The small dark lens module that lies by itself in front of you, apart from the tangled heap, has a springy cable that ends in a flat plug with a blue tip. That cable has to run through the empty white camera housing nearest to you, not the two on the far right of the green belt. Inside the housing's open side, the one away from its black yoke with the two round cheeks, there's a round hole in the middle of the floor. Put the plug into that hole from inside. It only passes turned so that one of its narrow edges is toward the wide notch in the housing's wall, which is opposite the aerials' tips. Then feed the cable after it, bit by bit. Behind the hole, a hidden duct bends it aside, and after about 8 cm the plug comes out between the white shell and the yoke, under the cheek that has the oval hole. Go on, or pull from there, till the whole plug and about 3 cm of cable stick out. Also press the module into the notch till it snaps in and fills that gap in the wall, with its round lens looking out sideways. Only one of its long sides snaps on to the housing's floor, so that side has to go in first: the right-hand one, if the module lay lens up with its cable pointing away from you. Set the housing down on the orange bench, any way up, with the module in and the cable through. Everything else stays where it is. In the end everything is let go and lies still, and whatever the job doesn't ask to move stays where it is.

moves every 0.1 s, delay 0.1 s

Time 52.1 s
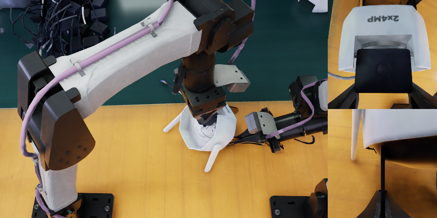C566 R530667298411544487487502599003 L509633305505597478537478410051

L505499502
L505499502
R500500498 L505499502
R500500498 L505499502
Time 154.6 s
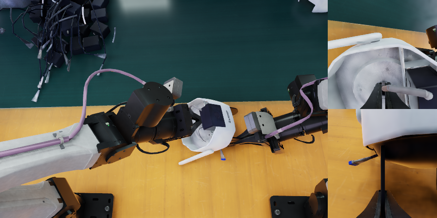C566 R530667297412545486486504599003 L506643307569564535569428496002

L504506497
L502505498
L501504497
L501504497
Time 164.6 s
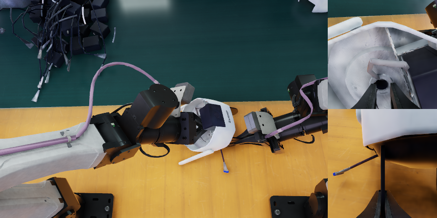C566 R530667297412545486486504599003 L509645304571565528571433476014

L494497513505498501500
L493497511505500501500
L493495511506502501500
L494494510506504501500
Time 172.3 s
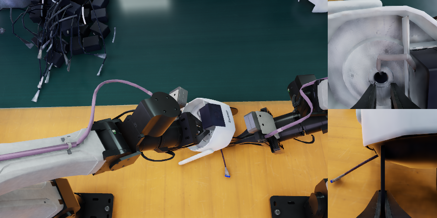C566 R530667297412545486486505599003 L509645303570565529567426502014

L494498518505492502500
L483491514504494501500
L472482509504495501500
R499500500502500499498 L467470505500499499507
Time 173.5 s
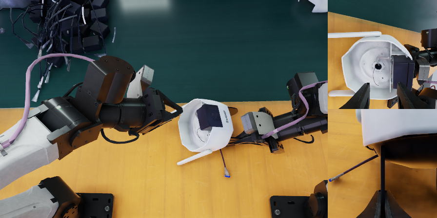C566 R530667298414550487487503599003 L492631307570567523567426511032

L493481495498506498500
L495479497499505497500
R499500500501500499498 L496480497499505497500
L496482496500505498500
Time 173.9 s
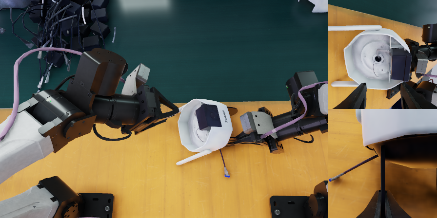C566 R530667298415551487487504599003 L490628307571568518567427513035

R499500500501500498498 L497482496500505498500
L497482497500505498500
L498484497500504497500
L499488498501503498500
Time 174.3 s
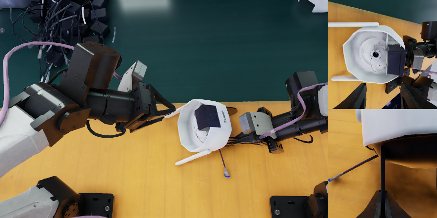C566 R529667298416552488487503599003 L488625307572568516567427513035

L501491497501503498500
L501491498502503498500
L502490499503502498500
L502490500503502498500
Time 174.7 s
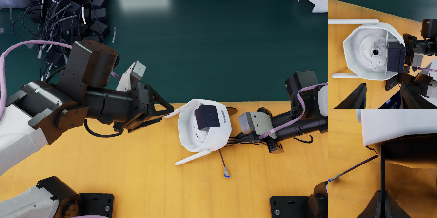C566 R529667298416552488487503599003 L488625306572568514567427513035

L502491501503501498500
L501493500502501498500
L501496500
L500498500
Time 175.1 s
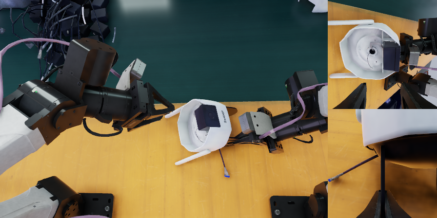C566 R529667298416552488487503599003 L488623306573567514566426510035

hold
hold
hold
R500500499500500500523
R500500500500500500523
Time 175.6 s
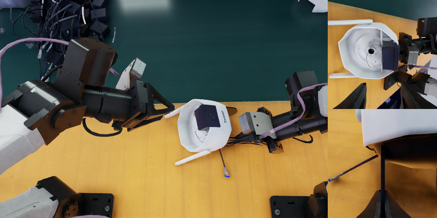C566 R529667298416553488487502599008 L488623306573567514566425510035

R500499499499500500516
R499496498
R498496497497500502500
R498495497498500502500
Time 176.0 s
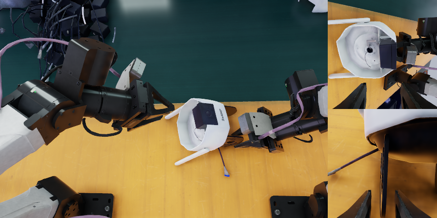C566 R530668298417555488487501599024 L488623306573567514566425510035

R508490499498504500500
R518484502499508498500
R526479503499512495500
R530479502498514493500
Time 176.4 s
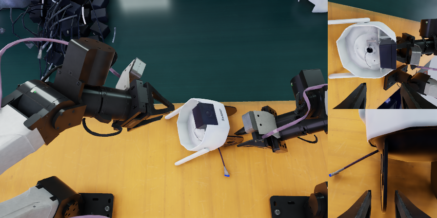C566 R534663299417556495494500600024 L488623306573567514566425510035

R530476500496517492509
R530474500495520492509
R531471500494522491512
R531470500492524492507
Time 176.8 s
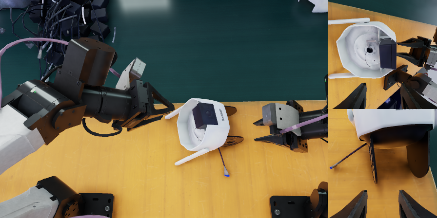C566 R544654301422562513514496599036 L488623306573567514566425510035

R521481499491517495500
R511492496491510498500
R504500496491504499500
R503501498494503499500
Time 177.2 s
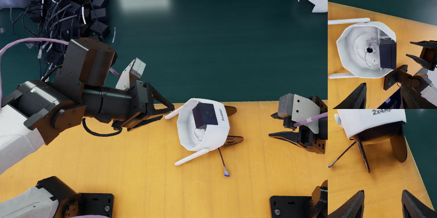C566 R549649300427566521526499596039 L488623306573567514566425510035

R503500501496502499500
R503500503497502500500
R502499503
R501500502
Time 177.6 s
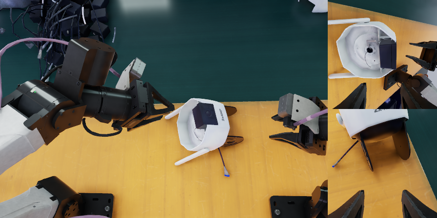C566 R549649299428567519528502596039 L488623306573567514566425510035

hold
hold
hold
hold
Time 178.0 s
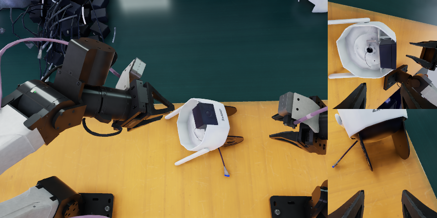C566 R549649299428567519528503596039 L488623306573567514566425510035

hold
hold
hold
hold
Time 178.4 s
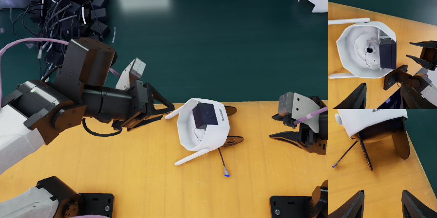C566 R549649299428567519528503596039 L488623306573567514566425510035

hold
hold
hold
hold
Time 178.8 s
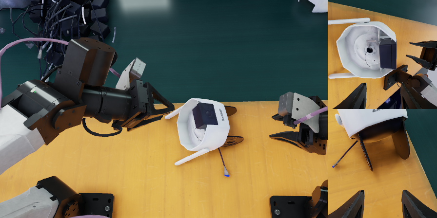C566 R549649299428567519528503596039 L488623306573567514566425510035

hold
hold
hold
hold
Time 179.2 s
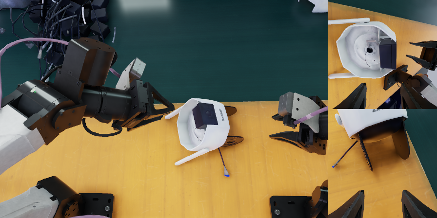C566 R549649299428567519528503596039 L488623306573567514566425510035

done
